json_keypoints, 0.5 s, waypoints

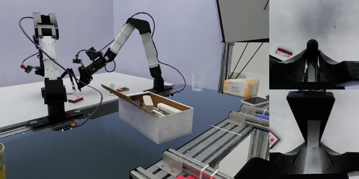R 299 44 49, 40 72 -56, 87 -49 -1, 31. L 370 164 74, 0 4 -100, 87 -50 -2, 29. Camera -767 615 331, 70 -67 -25, -69 -72 0
{"right": {"points": [250.2, -43.4, 116.3, 276.2, 56.2, 49.5, 320.8, 30.9, 48.8]}, "left": {"points": [370.6, 159.2, 194.2, 391.5, 152.0, 73.7, 349.2, 176.5, 74.8]}}

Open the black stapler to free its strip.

{"right": {"points": [240.0, -65.0, 103.1, 287.3, 41.0, 71.0, 304.7, 31.3, 70.9]}, "left": {"points": [361.1, 139.4, 183.8, 345.5, 94.5, 73.2, 328.2, 104.5, 73.4]}}
